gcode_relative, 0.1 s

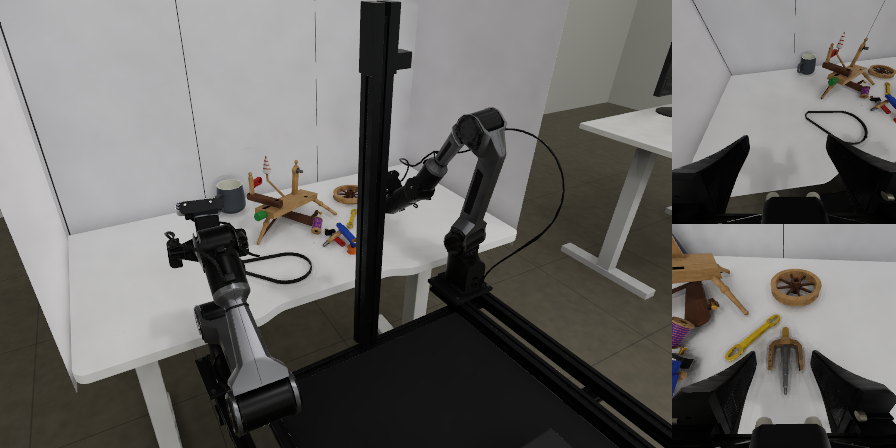R 318 -252 47, 77 8 -64, 10 -100 -1, 67. L 111 295 190, 84 -6 -54, -10 -99 -4, 100. Camera -711 420 705, 77 -40 -50, -46 -89 0

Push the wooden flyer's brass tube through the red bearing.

T1 G91 G1 X2.3 Y-1.2 Z-5.4 A0.1 B0.0 C-0.2 S68.2
